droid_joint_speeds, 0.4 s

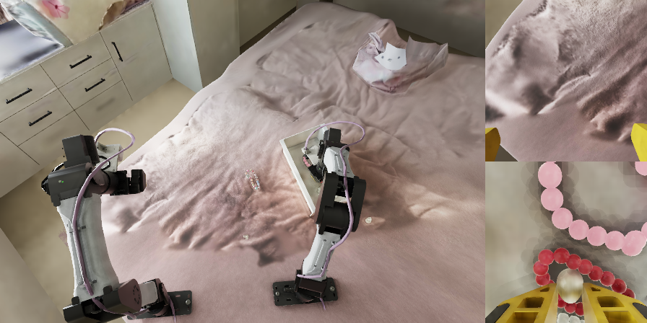R joints -18 113 82 -46 0 -44, 396 -363 49, 21 -8 -97, 41 -90 16, 17. L joints 14 78 101 -84 6 12, 280 281 306, 48 1 -88, 1 -100 -1, 94. Camera -117 -39 979, 54 -3 -84, -8 -100 -2

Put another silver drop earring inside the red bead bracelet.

[0.01, -0.03, -0.02, 0.01, 0.01, 0.01, 0.66, 0.00, 0.00, 0.00, 0.00, 0.00, 0.00, 0.00]
